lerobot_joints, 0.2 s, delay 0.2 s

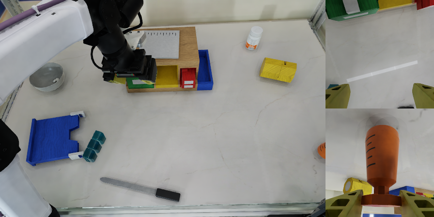R joints -55 66 43 -61 -35 98, 184 -400 106, 51 27 -82, -48 87 -2, 36. L joints -28 105 99 -72 6 -18, 333 101 175, 13 -19 -97, -19 -97 16, 64. Camera -41 14 619, 54 4 -84, -1 -100 -5
{"right_j1.pos": -55.2, "right_j2.pos": 66.1, "right_j3.pos": 42.5, "right_j4.pos": -61.0, "right_j5.pos": -34.6, "right_j6.pos": 97.7, "right_grip.pos": 38, "left_j1.pos": -28.4, "left_j2.pos": 104.9, "left_j3.pos": 99.1, "left_j4.pos": -71.8, "left_j5.pos": 6.4, "left_j6.pos": -18.0, "left_grip.pos": 69}

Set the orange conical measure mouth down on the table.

{"right_j1.pos": -55.2, "right_j2.pos": 66.7, "right_j3.pos": 41.8, "right_j4.pos": -60.2, "right_j5.pos": -34.6, "right_j6.pos": 97.5, "right_grip.pos": 0, "left_j1.pos": -28.4, "left_j2.pos": 105.0, "left_j3.pos": 99.1, "left_j4.pos": -71.8, "left_j5.pos": 6.4, "left_j6.pos": -18.0, "left_grip.pos": 70}
